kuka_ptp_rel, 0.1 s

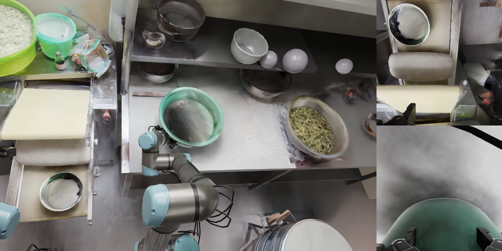R joints 90 -72 125 -172 -121 43, 563 -314 107, 41 -52 -75, 78 62 0, 88. L joints 72 -125 112 -103 -82 -16, 380 357 413, 47 -1 -88, 1 100 0, 87. Camera -1 0 1341, 43 -29 -85, -13 -96 26

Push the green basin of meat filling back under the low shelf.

R: PTP_REL {A1 -0.87, A2 0.00, A3 0.15, A4 -0.86, A5 0.80, A6 -1.44}
